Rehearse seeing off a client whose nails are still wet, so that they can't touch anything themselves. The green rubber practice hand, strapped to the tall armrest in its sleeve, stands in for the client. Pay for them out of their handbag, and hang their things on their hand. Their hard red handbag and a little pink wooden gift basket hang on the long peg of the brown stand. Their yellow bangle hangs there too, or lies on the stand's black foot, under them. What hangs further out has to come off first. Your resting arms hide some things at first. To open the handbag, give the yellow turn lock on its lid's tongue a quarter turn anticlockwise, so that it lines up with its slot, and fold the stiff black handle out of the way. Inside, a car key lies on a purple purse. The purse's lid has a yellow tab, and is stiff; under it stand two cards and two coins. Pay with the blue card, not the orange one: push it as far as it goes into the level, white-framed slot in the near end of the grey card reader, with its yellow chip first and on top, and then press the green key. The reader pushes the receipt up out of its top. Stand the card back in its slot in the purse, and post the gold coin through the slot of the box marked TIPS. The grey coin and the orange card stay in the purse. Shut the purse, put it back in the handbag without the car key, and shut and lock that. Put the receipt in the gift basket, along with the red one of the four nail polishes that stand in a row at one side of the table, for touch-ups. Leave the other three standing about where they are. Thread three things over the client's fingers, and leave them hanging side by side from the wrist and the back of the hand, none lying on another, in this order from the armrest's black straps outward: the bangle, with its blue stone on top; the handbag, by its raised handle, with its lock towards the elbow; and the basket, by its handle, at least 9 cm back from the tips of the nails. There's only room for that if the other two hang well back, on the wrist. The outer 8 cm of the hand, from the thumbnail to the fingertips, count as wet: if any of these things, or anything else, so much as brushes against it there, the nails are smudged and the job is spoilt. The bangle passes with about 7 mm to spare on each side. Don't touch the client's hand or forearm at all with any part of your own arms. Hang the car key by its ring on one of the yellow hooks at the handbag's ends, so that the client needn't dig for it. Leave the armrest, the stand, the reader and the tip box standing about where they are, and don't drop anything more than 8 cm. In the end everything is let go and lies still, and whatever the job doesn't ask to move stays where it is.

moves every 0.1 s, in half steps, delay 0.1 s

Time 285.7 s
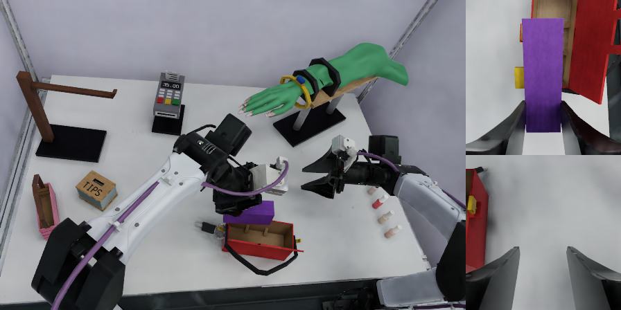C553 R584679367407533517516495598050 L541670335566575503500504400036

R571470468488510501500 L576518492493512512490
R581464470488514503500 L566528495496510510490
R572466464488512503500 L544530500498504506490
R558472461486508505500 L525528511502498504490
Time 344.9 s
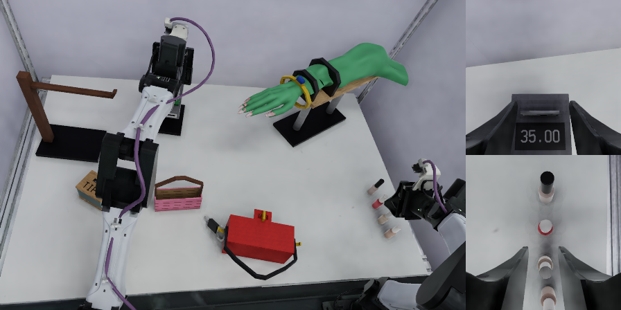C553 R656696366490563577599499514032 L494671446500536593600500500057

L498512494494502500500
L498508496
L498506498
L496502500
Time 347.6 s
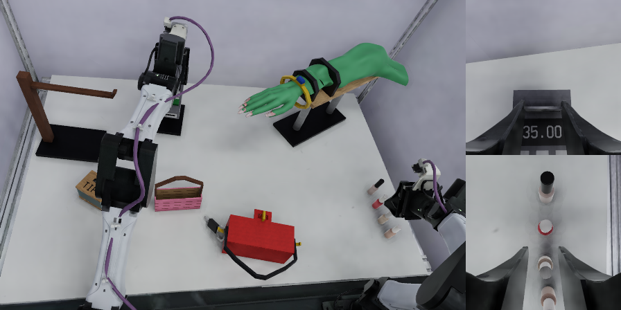C553 R656696366490563577599499514032 L494668446500538592600500500039

L511444487
L523460477494496502500
L538488450486494503500
L549486432486490503500
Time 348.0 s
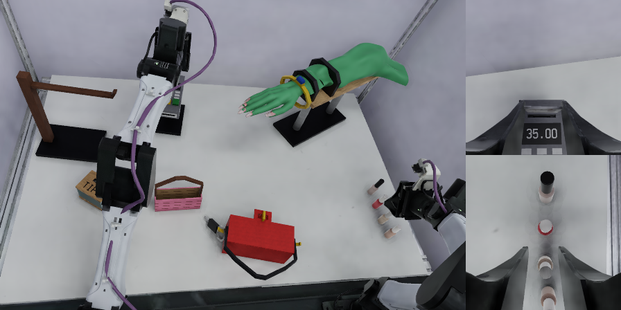C553 R656696366490563577599499513032 L495659446500535594600500500039

L558470419490488502500
L553456405494486500500
L543444404500484498500
L531450402502480498500
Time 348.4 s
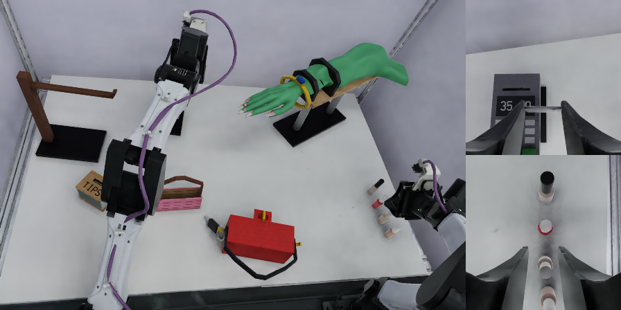C553 R656696366490563577599499514032 L507659434498542591600503501039

L514462427504482498500
L515472429506484498500
L514482425506484498500
L518488411506484498500
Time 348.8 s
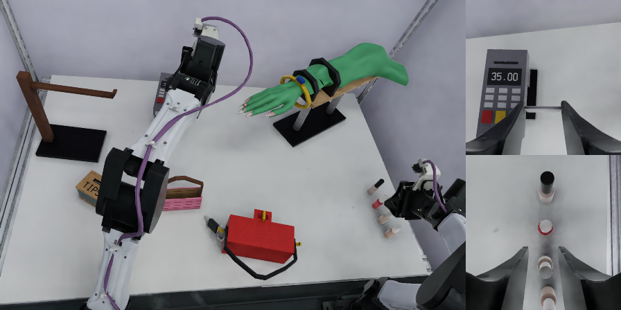C553 R656696366490563577599499514032 L511658423494543590600504505039

L515476429508486496500
L516466427514488495500
L510466425516488495500
L509482407514488495500
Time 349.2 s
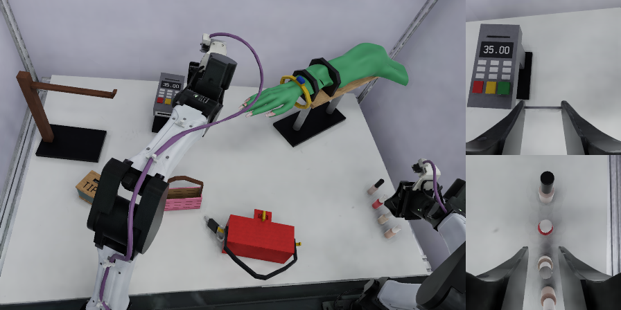C553 R656696366490563577599499513032 L515658412492542591600504507039

L504480428512488495500
L509476429514488495500
L506480428514488495500
L506494410510488496500
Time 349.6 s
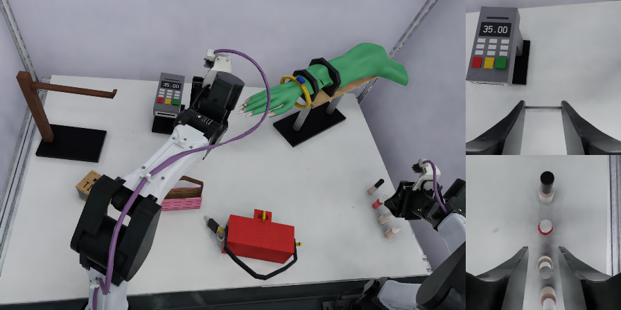C553 R656696366490563577599499513032 L518657402491539592600503508039

L502492426508488496500
L504486428512488495500
L500490426512486495500
L501504408508486498500
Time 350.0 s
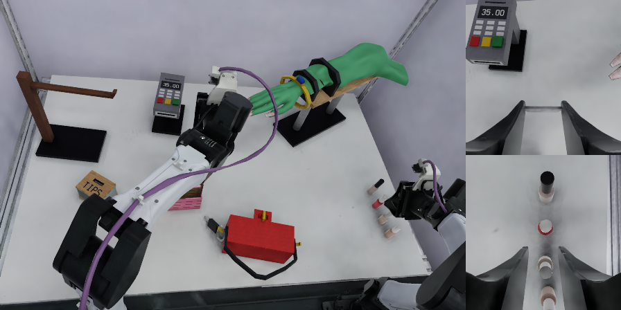C553 R656696366490563577599499514032 L521657390490535593600502509039

L500502424506488496500
L498498426508486496500
L492504422508484498500
L491516408506484500500
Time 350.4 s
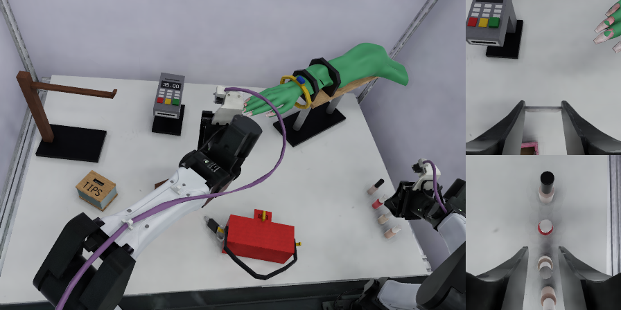C553 R656696366490563577599499513032 L524657378490532594599501510039

L492512424506486500500
L486514427508486498500
L480522423508484500500
L479532409508484502500
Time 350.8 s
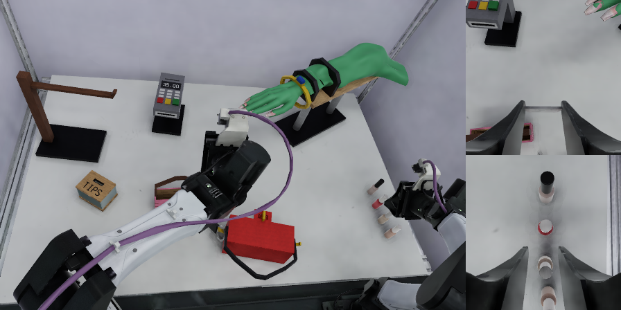C553 R656696366490563577599499513032 L527658368490530595599499510039

L484522427506486502500
L473532437510484502500
L457550444512482503500
L449572434514484505500
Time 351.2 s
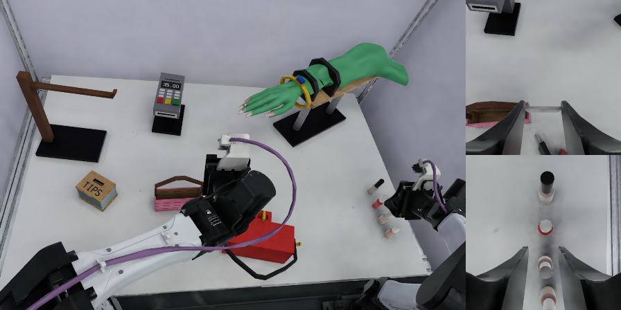C553 R656696366490563577599499514032 L528662357490526596599498511039

L448568453516488503500
L445552479518488499500
L444536499518486497500
L450528504516488499500
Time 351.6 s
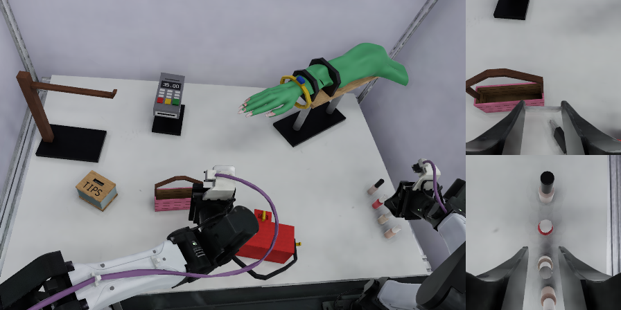C553 R656696366490563577599499513032 L522674349488521597599500512039

L460518504514490499500
L466514508512492501500
L471514511510492502500
L473516513508492504500
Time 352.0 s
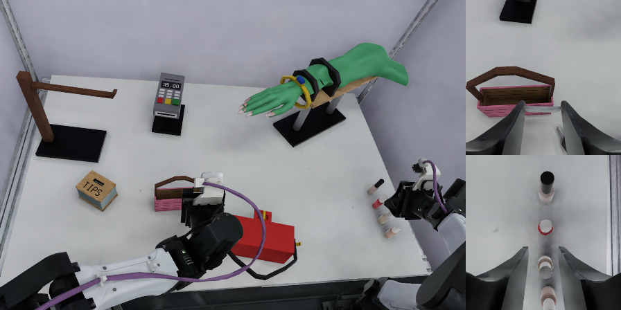C553 R656696366490563577599499513032 L518676351487514598599496514039

L477524511504494506500
L478528509502496508500
L480528507502496508500
L482530507502498508500
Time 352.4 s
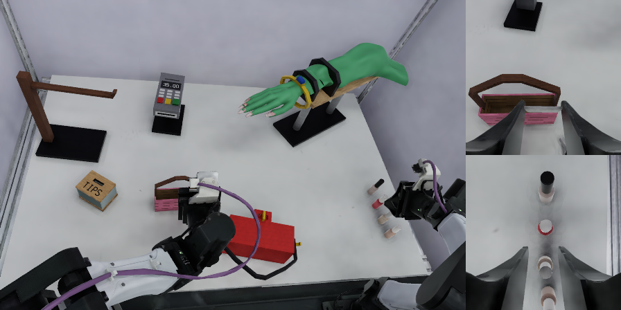C553 R656696366490563577599499513032 L516678353484511598599495516039

L486528503500500508500
L486522501498500506500
L488516499496500506500
L488518497496498506500
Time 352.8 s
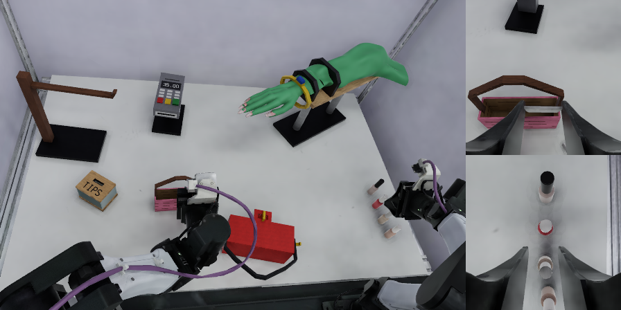C553 R656696366490563577599499513032 L516679354484509598599495516039

L488520495494498508500
L488520495494498508500
L490520494494498508500
L490518496494498506500
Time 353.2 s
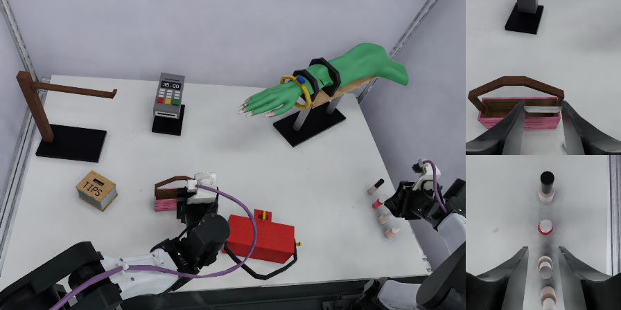C553 R656696366490563577599499513032 L516679354484509598599495516039

L492514496496498506500
L494510498
L496508498
hold
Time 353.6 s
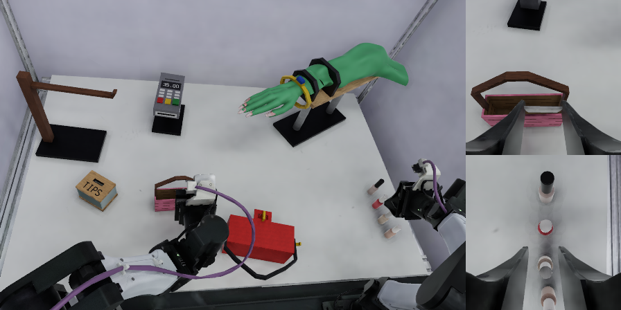C553 R656696366490563577599499513032 L515681354484510598599498516039

hold
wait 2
L494504506
L493508512
L491510516
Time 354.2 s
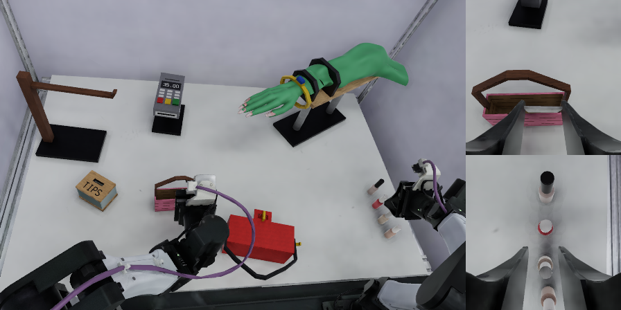C553 R656696366490563577599499513032 L514682354483511598599499517039

L499504512
L505498512504502494500
L507496514504504492500
L505500518504504492500
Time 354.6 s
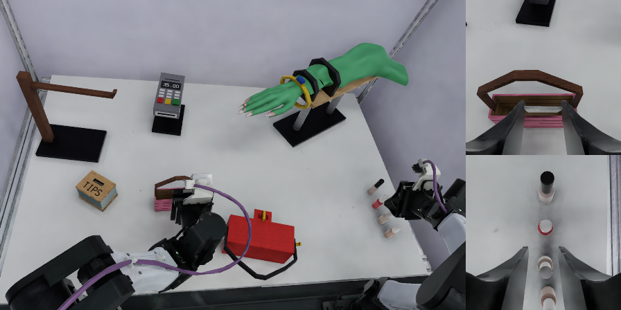C553 R656696366490563577599499513032 L512684356480511597598502520039

L505500518504504492500
L511496513506504492500
L512492507506506494500
L512490505506506494500
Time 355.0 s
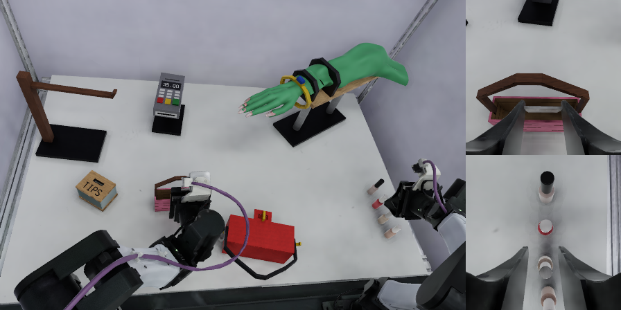C553 R656696366490563577599499513032 L511686357479512597598502521039

L512488505506506494500
L512490503504506494500
L512492503504506494500
L510492504502504494500
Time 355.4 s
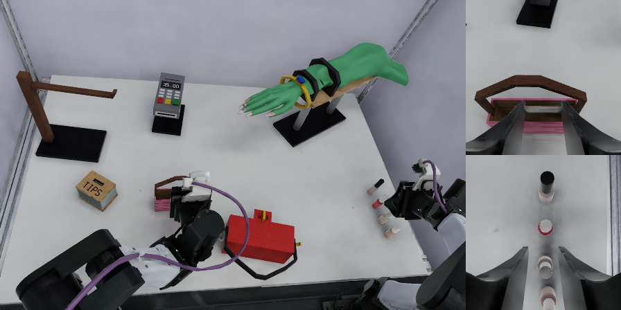C553 R656696366490563577599499513032 L511685357480511597598500520039

L506494502502504496500
L504496502
L502496502
L500496500
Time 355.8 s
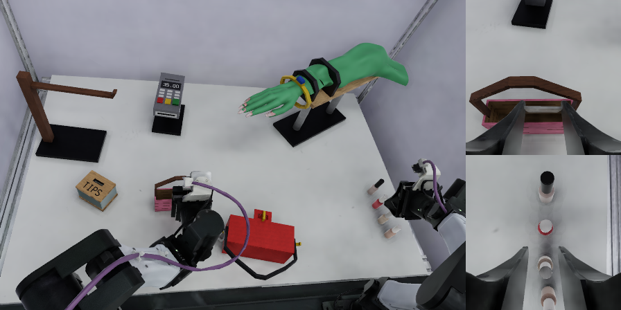C553 R656696366490563577599499513032 L512685358482511598598499518039

L500496500
hold
hold
hold
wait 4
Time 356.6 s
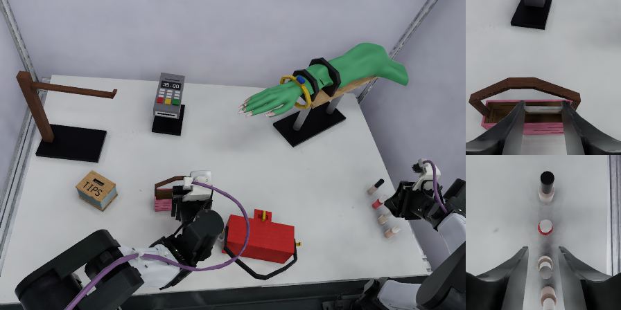C553 R656696366490563577599499513032 L512684358482510598598499518039

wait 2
L498516504496498498500
L498530506492498498500
L498530506492498498500
L500540508490500500500
L504540508488502501500
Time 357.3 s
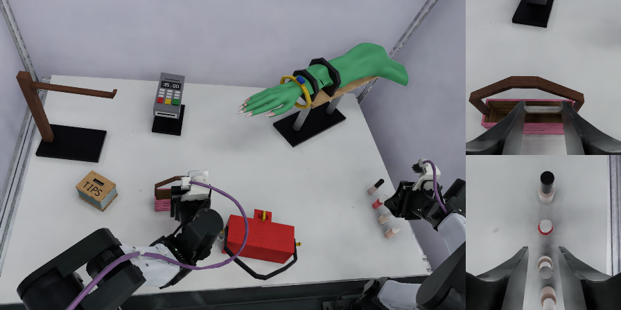C553 R656696366490563577599499513032 L511687358481512597598497520039

L504542510488502501500
L506532508490502500500
L508528508490502498500
L508524508492502498500
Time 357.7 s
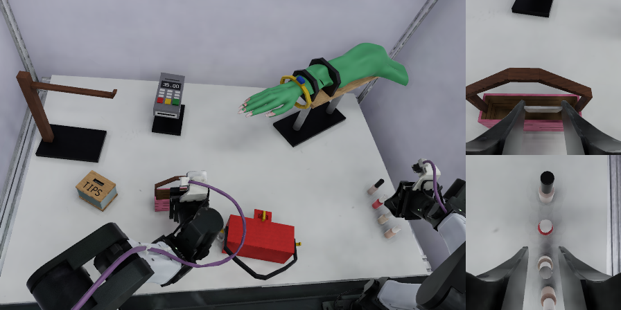C553 R656696366490563577599499513032 L511691359481516597598499520039

L508524510492502498500
L509526512490502498500
L509526512490502498500
L511518511492502498500
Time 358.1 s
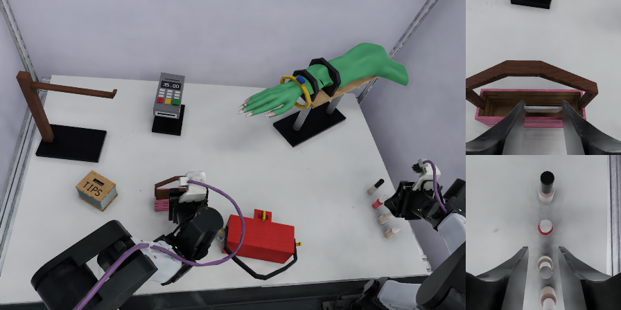C553 R656696366490563577599499513032 L511694359481520596598499520039

L510512509
L510508507
L510504507
L510504507
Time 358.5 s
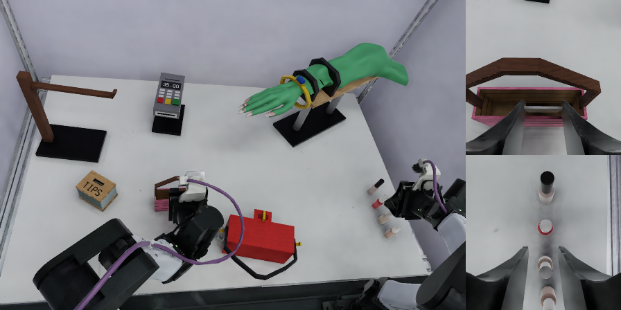C553 R656696366490563577599499513032 L511695359481522596598499519039

L510502509
L508502508
L504502504
hold
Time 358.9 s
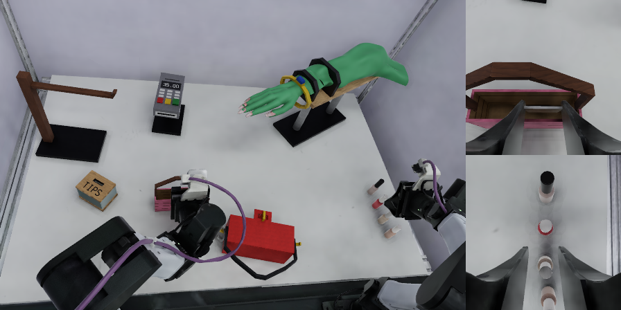C553 R656696366490563577599499513032 L512695360482522596598498519039

hold
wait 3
R501508512
R501514522
R501518528
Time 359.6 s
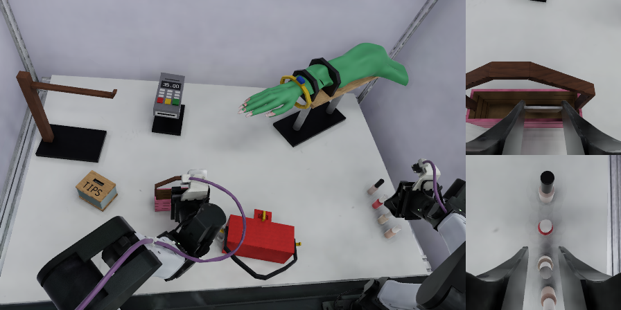C553 R656697366489564576599500514032 L512696360482523596598499519039

R501510526
R503504526
R505502524504502496500
R505506526
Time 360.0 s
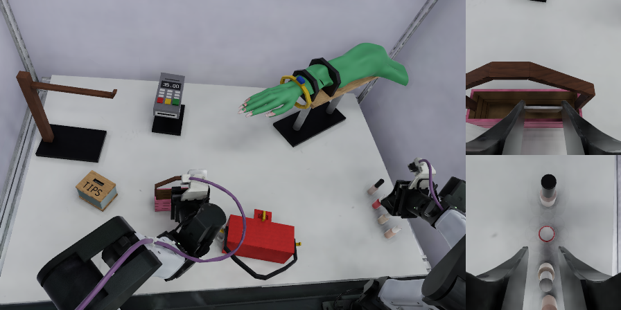C553 R656699369488564576599501514032 L512696360482523596598499519039

R503506526
R505504526
R505502526504502496500
R507496522506502496500
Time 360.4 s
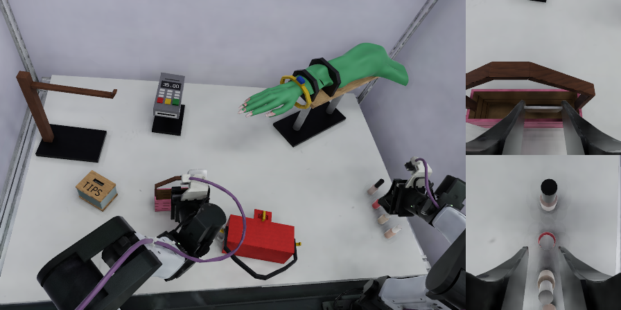C553 R655702370488565575599502515032 L512696360482523596598499519039

R507494518506502496500
R507490516506502496500
R505492514504502496500
R505494512
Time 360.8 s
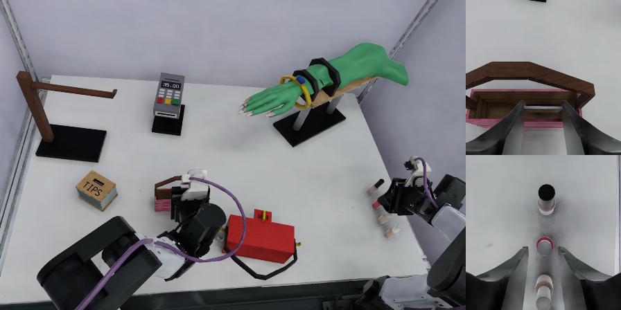C553 R656702371488564576599501515032 L512696360482523596598499519039

R503494512
R502494510
R504494508
R504494504
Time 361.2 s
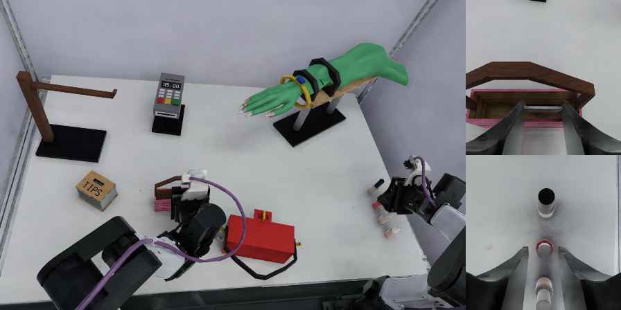C553 R656701372489564576599500514032 L512696360482523596598499519039

R504496504
R502496502
R502496502
R500496502
R500496502
R500496502
R500496502
R502496502
R500496502
hold
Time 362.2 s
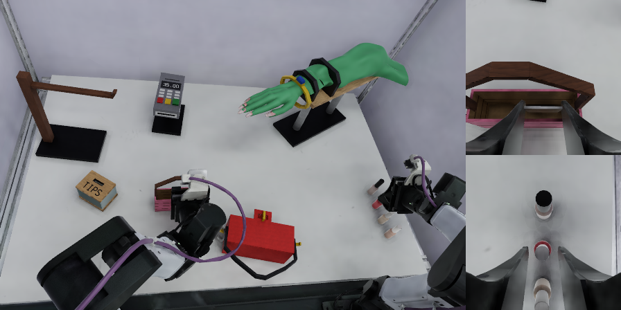C553 R656701373490564576599500514032 L512696360482523596598499519039

hold
hold
hold
R500500500500500500468 L500500500500500500514
R500500500500500500468 L500500500500500500507
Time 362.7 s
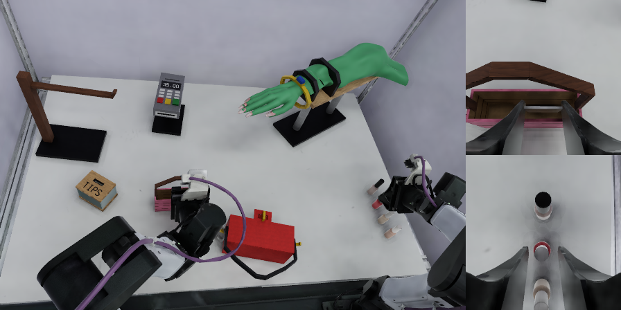C553 R656701373490564576599499514020 L512696360482523596598499519040

R500500500500500500480 L500500500500500500505
R500500500500500500488
R500500500500500500488
R500500500500500500488
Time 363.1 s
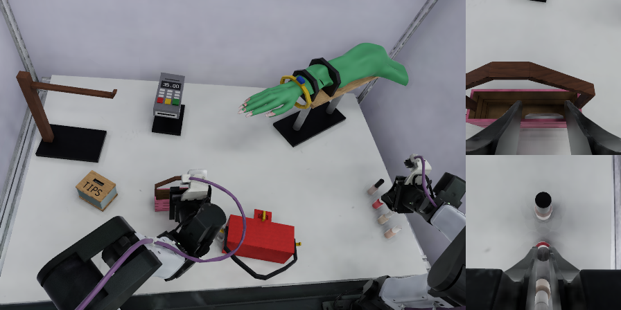C553 R656701373490564576599499514013 L512696360482523596598499519046

hold
R500474498 L503490478
R500446498 L508478456
R490424498 L485462441494498498500
R480412497 L461450436488496499500
R447436491 L425454446480490501500
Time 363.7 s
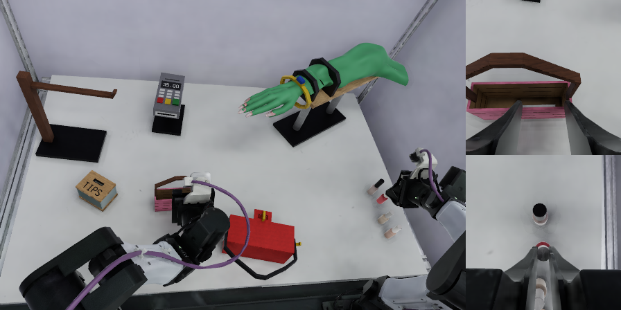C553 R657693375490562578599498514013 L514691356485523596599496517046

R423466484494500504490 L410468454470490505500
R411490480492502506490 L410486462464492510500
R411500478492504506490 L418494466460498510500
R417508474492508506490 L428494467460502508500
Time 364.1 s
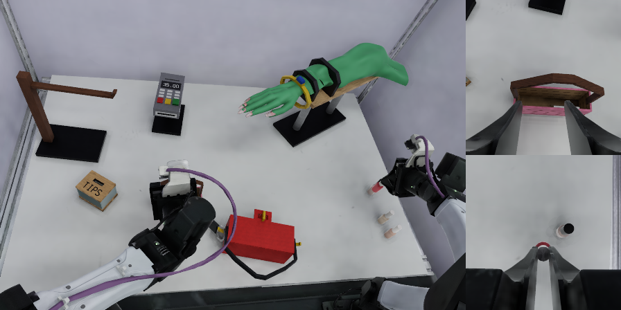C553 R643682376487559579598496519013 L500678352478529593597493525046

R416516470490510506490 L432490469462504506500
R447522473490512504490 L457498472468508506500
R449520474490512504490 L457496474470510503500
R449522474492512502490 L453494476470512505500
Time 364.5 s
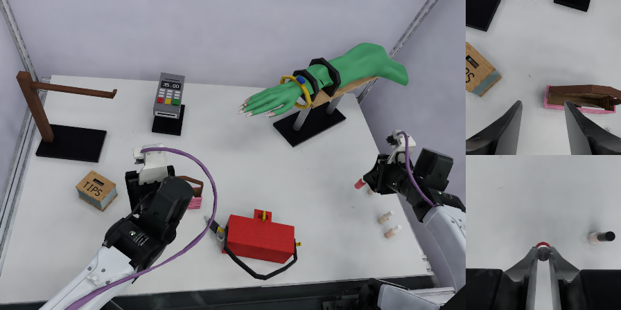C553 R631680375485559579598498519013 L490673350476540589596495528046

R429520471492510502490 L439480481470508503500
R447520473494508502490 L459482482478510501500
R455516474494512502490 L465482482478514501500
R457518476496514502490 L463488478476514501500
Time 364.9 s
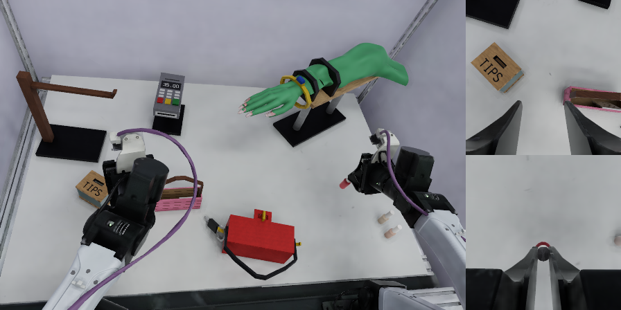C553 R619679373483559579598499522013 L480668350474547584595497531046

R439518473496512500490 L447478479474512499500
R453520476496508500490 L463480482482512499500
R461516478498512500490 L469484482480516499500
R463512480498516498490 L467488480478516499500
